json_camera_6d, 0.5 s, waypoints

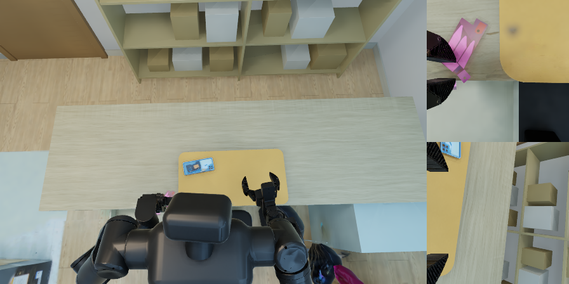R 197 147 1199, -12 -61 78, 98 -18 1, 105. L -259 324 1362, 1 31 95, 1 95 -31, 22. Camera 1406, -1 -31 -95
{"right": {"position": [0.197, 0.147, 1.199], "rotation": [-0.131, -0.770, -0.625, 0.984, -0.176, 0.010], "gripper": 0.105}, "left": {"position": [-0.259, 0.324, 1.362], "rotation": [1.000, -0.017, -0.004, 0.015, 0.951, -0.308], "gripper": 0.022}}

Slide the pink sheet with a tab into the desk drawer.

{"right": {"position": [0.197, 0.147, 1.199], "rotation": [-0.131, -0.770, -0.625, 0.984, -0.176, 0.010], "gripper": 0.105}, "left": {"position": [-0.275, 0.352, 1.354], "rotation": [1.000, -0.019, -0.002, 0.018, 0.949, -0.314], "gripper": 0.022}}
